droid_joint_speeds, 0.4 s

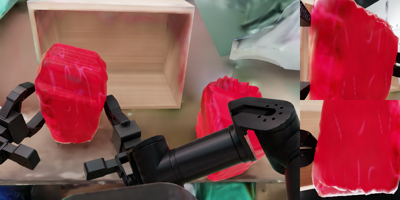R joints 98 -155 -60 -103 -39 53 -70, 582 -37 146, 96 26 11, -9 -8 99, 0. L joints -44 48 -59 -82 -28 -14 11, 622 122 148, 74 -67 -4, -9 -4 -100, 94. Camera -4 8 857, 62 -17 -77, -20 -98 5

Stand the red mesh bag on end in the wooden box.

[-0.01, -0.03, 0.02, 0.18, 0.07, -0.15, 0.12, 1.00, -0.13, -0.18, -0.04, 0.34, -0.05, -0.15, 0.06, 0.00]
